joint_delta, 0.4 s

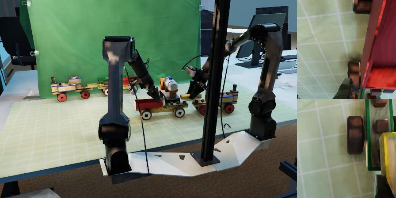R joints 13 88 -51 39 50 -92, 274 -130 99, 10 49 -86, 99 -17 2, 31. L joints -25 104 -76 -32 62 -92, 297 44 100, -9 -48 -87, 99 -16 -1, 72. Camera -689 424 499, 88 -31 -36, -33 -94 0

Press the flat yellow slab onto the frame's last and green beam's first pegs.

R489502512526505469489 L500500500500500500501
